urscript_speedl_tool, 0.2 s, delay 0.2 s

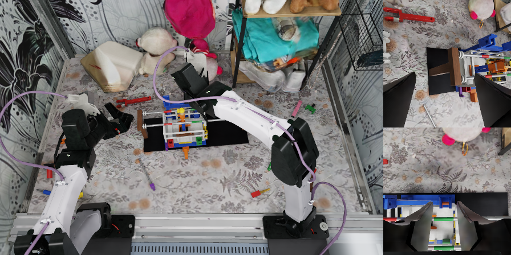R -13 774 566, -6 61 79, 100 0 8, 34. L -263 781 469, 27 39 88, 86 -51 -3, 84. Camera 963, -3 87 49, 100 3 0

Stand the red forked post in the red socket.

speedl(in_tool([0.019, 0.090, -0.130, 0.64, 0.04, 0.20]), a=5) # right
rq_move(156) # right
speedl(in_tool([0.044, -0.033, 0.148, 0.83, -0.51, -1.06]), a=5) # left
rq_move(40) # left
